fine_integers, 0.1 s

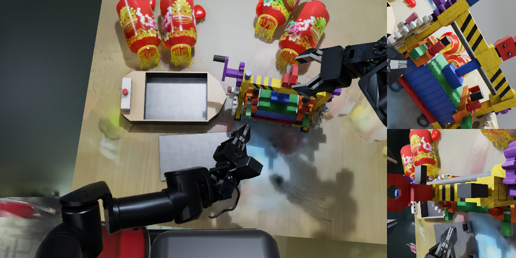R 507 -234 283, 12 69 -71, -98 19 1, 69. L 415 -123 96, 87 -41 -26, -49 -75 -45, 0. Camera 155 20 1162, 24 0 -97, 0 -100 0
50703,-23357,28280,-15686,19061,6569,6937,41471,-12272,9625,-22140,11060,-18945,0

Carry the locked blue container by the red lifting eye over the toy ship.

50745,-23136,27871,-15676,19110,6581,6976,41473,-12260,9617,-22146,11058,-18942,0
